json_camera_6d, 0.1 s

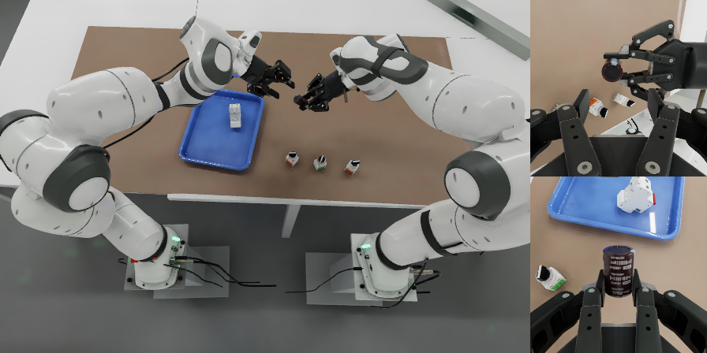R 128 -245 1039, -69 30 66, -3 -92 39, 30. L 61 -267 961, 72 27 64, 69 -30 -66, 63. Camera 1022, 0 -39 -92
{"right": {"position": [0.128, -0.245, 1.039], "rotation": [-0.720, -0.248, -0.648, -0.029, -0.922, 0.386], "gripper": 0.030}, "left": {"position": [0.061, -0.267, 0.961], "rotation": [-0.017, -0.915, 0.402, 0.692, -0.301, -0.656], "gripper": 0.063}}

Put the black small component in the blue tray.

{"right": {"position": [0.120, -0.246, 1.030], "rotation": [-0.704, -0.259, -0.661, -0.030, -0.919, 0.392], "gripper": 0.000}, "left": {"position": [0.065, -0.269, 0.966], "rotation": [-0.027, -0.920, 0.392, 0.694, -0.299, -0.655], "gripper": 0.062}}
